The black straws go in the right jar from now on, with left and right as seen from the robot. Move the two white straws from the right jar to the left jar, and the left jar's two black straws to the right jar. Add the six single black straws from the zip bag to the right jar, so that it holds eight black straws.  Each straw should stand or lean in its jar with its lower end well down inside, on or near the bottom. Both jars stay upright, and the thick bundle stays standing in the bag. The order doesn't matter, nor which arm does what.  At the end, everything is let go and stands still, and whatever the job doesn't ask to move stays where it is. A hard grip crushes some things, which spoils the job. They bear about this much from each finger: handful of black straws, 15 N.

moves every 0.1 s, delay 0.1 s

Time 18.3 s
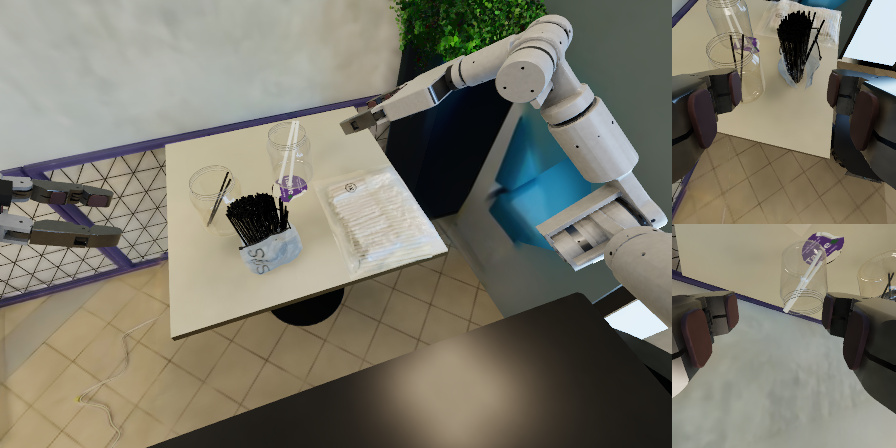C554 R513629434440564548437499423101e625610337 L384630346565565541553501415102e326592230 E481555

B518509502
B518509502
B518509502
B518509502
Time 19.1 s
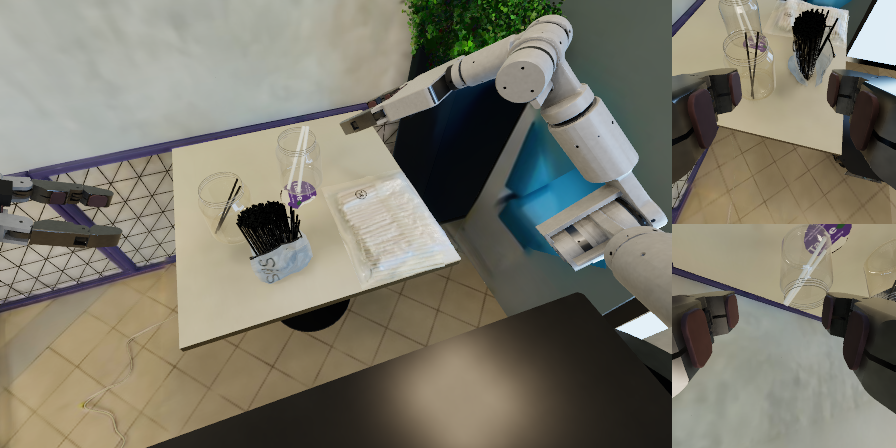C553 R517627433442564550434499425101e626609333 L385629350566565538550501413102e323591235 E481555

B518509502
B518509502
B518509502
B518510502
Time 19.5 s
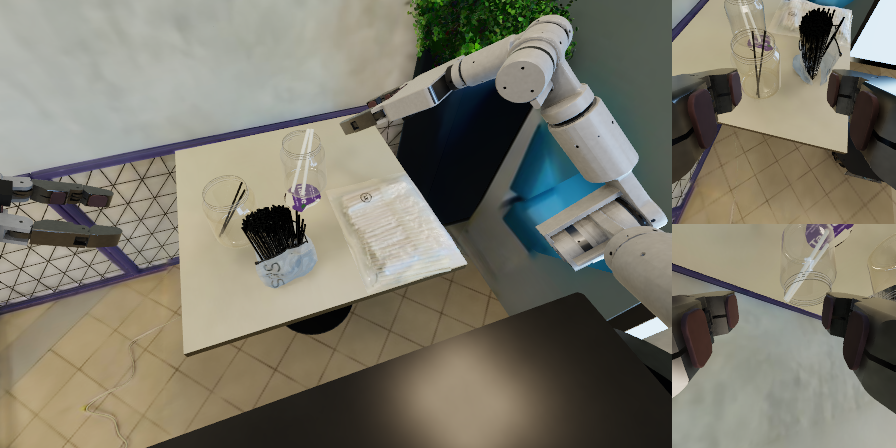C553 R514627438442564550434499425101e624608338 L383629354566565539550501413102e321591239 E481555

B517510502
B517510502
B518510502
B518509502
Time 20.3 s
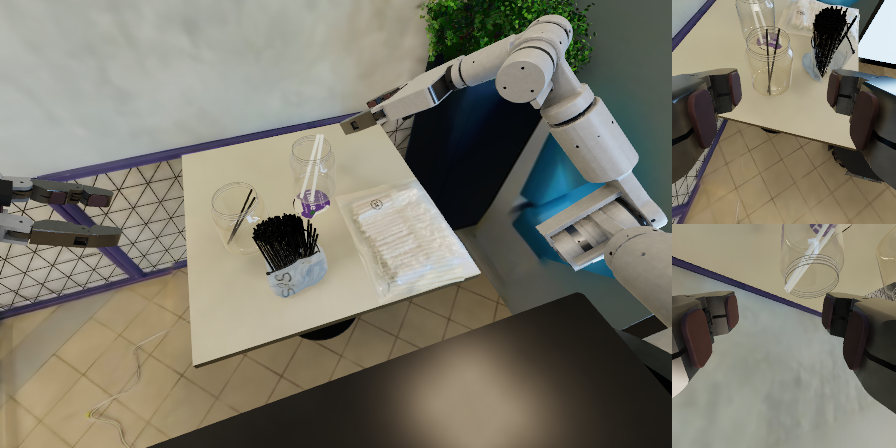C553 R516629436441564549435499424101e626610337 L385630351566565539551501414102e325592235 E481555

B517510502
B517510502
B518510502
B518509502
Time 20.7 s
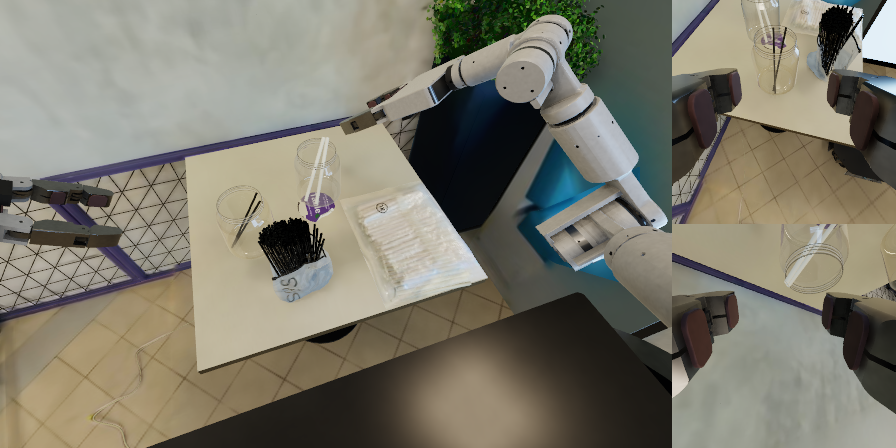C553 R514627437441564549435499424101e625608339 L383628352566565539551501414102e323591237 E481555

B518509502
B518509502
B518509502
B518510502
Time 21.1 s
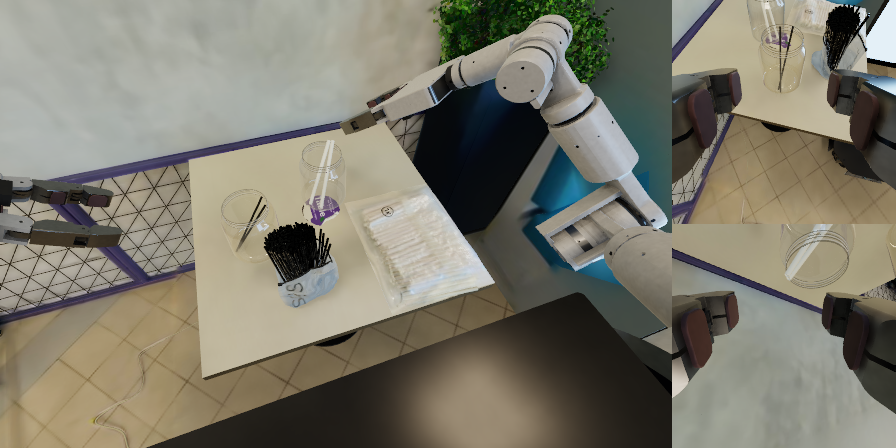C553 R518627437442564550435499424101e627608338 L386628353566565539550501414102e325591238 E481555

B517510502
B517510501
B517509501
B518509502
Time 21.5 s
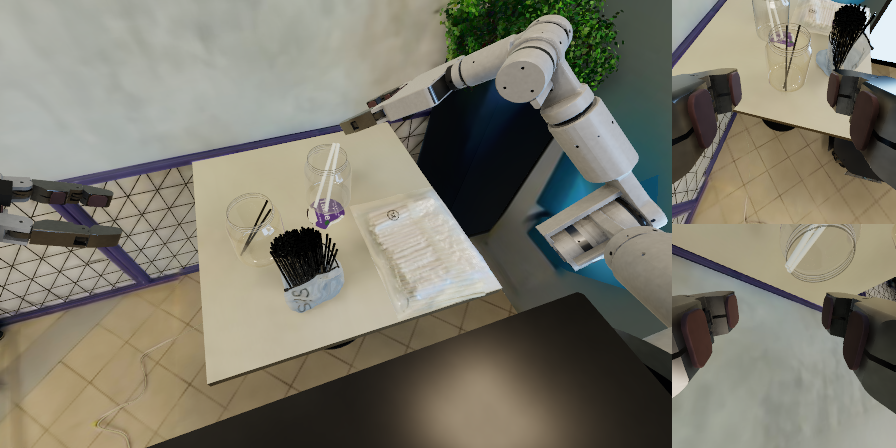C553 R519628436442564550435499424101e629609337 L387629352566565539550501414102e326592237 E481555

B518509502
B518509502
B518510502
B517510502
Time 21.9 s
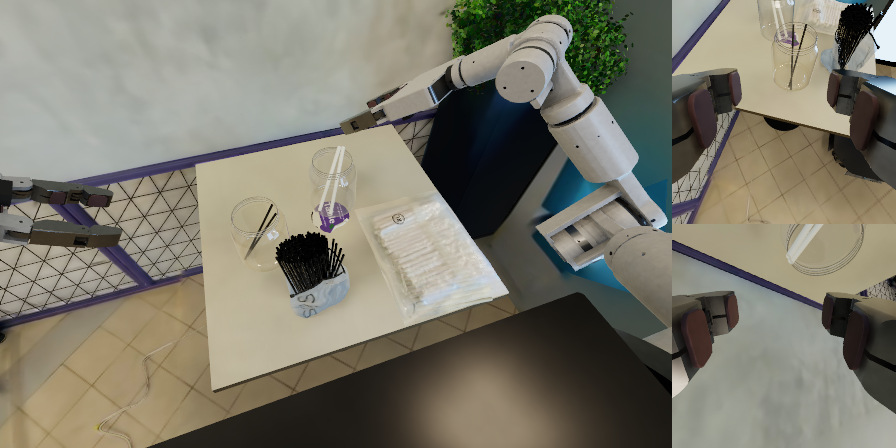C553 R515626437442564551434499425101e623607337 L382628355566565538549501413102e320590240 E481555

B517510502
B518509502
B518509502
B518509502
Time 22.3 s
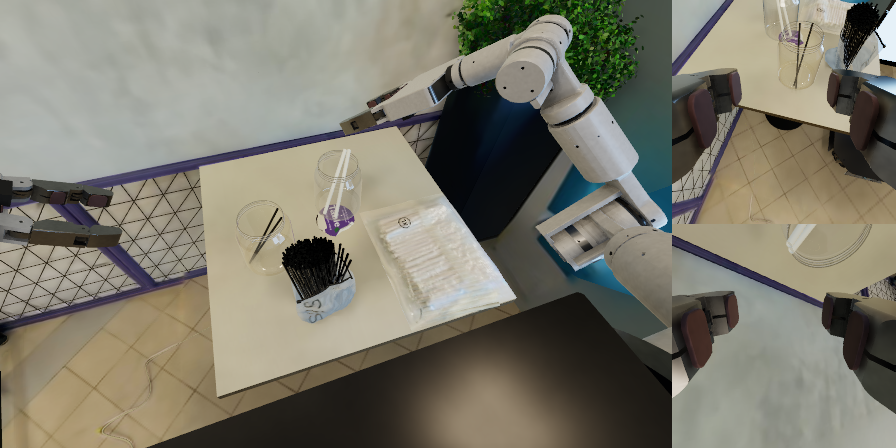C553 R515627431442564550434499425101e625608331 L383629348566565538550501413102e321591233 E481555

B518509502
B518510502
B517510501
B517510501
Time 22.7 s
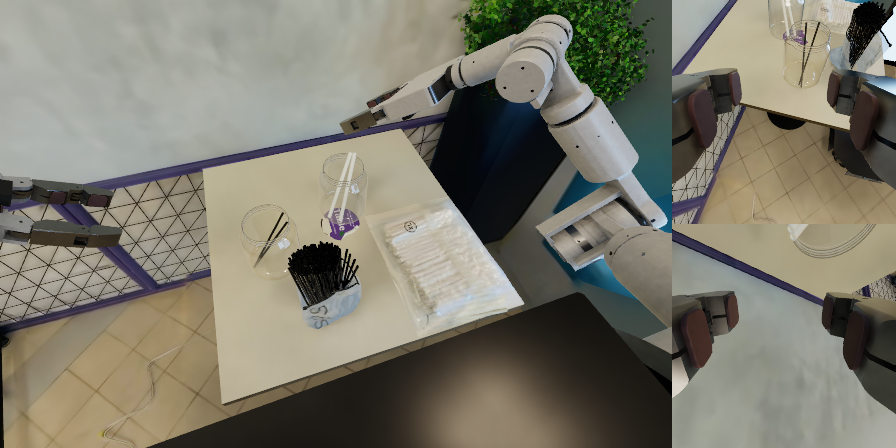C553 R512627436441564550435499424101e622608337 L381628351566565539551501414102e320591236 E481555

B517509502
B518509502
B518509502
B518509502
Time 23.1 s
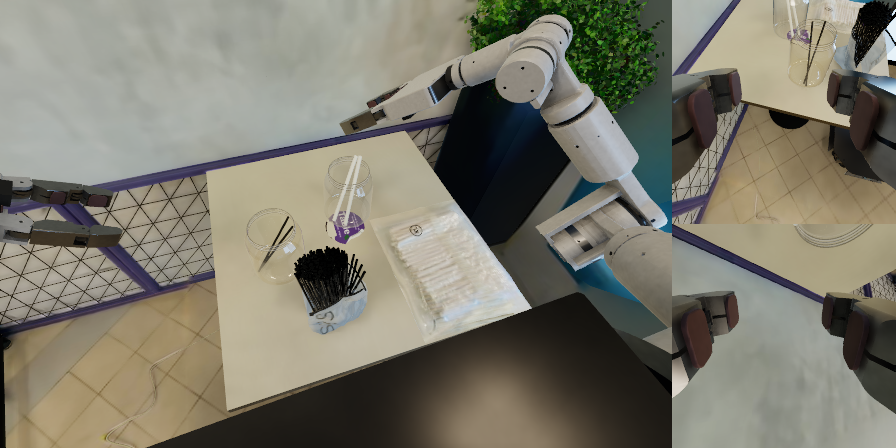C553 R515627436442564550434499425101e624608337 L383629353566565538550501413102e321591238 E481555

B518510502
B518510502
B518510502
B518509502
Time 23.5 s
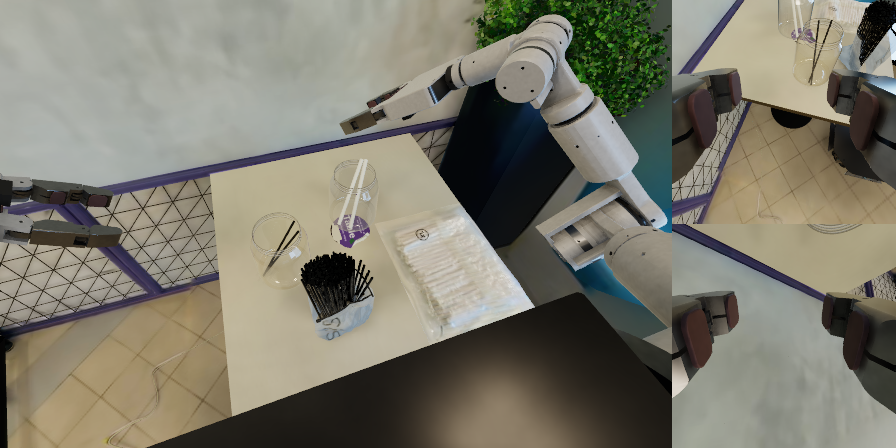C553 R516626436442564550435499424101e625607336 L384628352566565539550501414102e323590237 E481555

B518509501
B517509501
B517509502
B517510502
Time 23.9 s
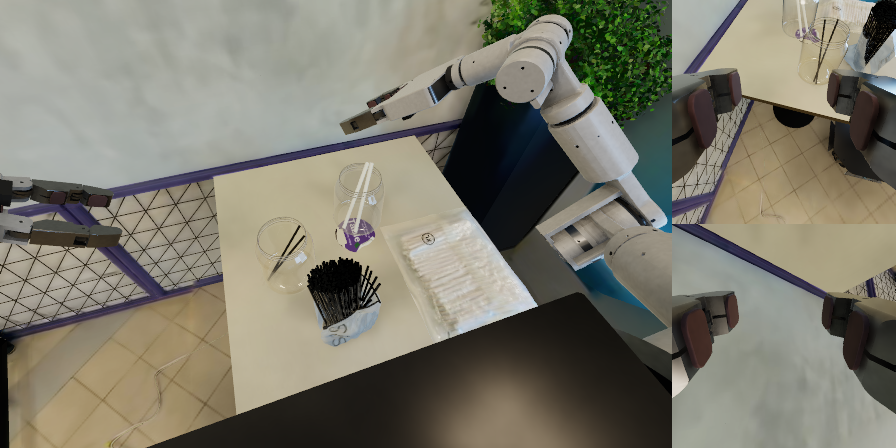C552 R521625437442564550435499424101e631606338 L390627353566565539550501414102e328589238 E481555

B518510502
B518510502
B518509502
B513507501
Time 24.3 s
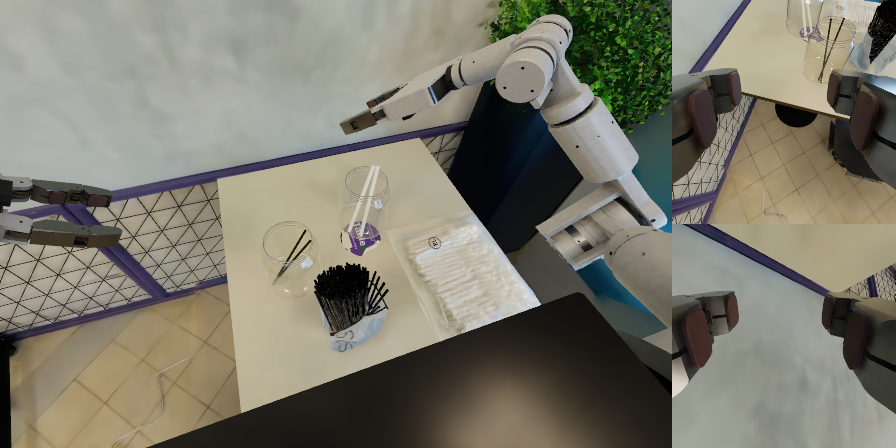C553 R515625437442564550434499425101e625606337 L383627354566565538550501413102e322589239 E481555

B509505501
B505503501
hold
hold
